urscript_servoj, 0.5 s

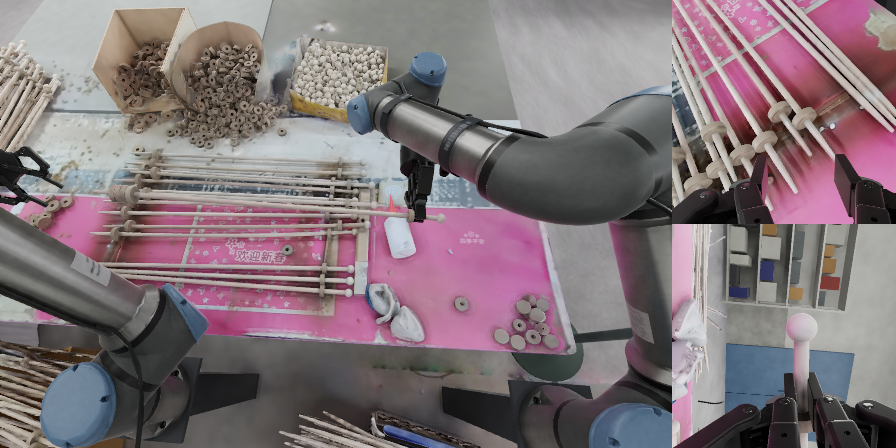R joints -55 -141 -63 -156 125 82, 376 -128 169, -100 1 0, 0 -12 99, 10. L joints -32 -116 -84 -109 80 185, 403 719 145, -18 -61 -77, -85 49 -19, 48. Camera 71 4 748, 43 6 -90, 7 -100 -4
servoj([-0.9585, -2.4655, -1.1009, -2.7174, 2.1887, 1.4355]) # right
rq_move(226) # right
servoj([-0.5642, -2.0270, -1.4577, -1.9093, 1.3941, 3.2228]) # left
rq_move(115) # left

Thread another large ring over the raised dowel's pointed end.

rq_move(255) # right
servoj([-0.5815, -1.9833, -1.6504, -1.2735, 1.5400, 3.4451]) # left
rq_move(114) # left
